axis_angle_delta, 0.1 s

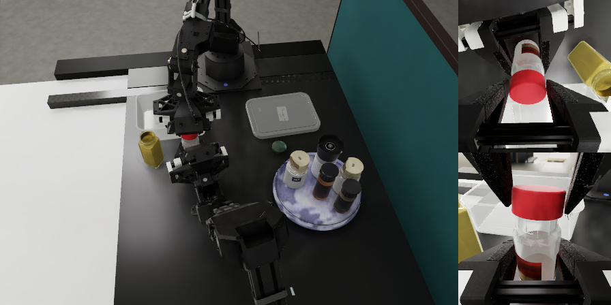R -129 126 55, -21 97 -11, 98 21 1, 40. L -126 113 120, -3 -3 -100, -100 -2 3, 42. Camera -98 -466 815, 7 59 -81, 99 -12 0

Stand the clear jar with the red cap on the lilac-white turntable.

right position: 0.0 0.0 0.0; rotation: 0.34 -0.83 0.44 0.1; gripper: 3.4
left position: 0.0 0.4 -1.8; rotation: 0.08 -0.05 -1.00 24.0; gripper: 0.0
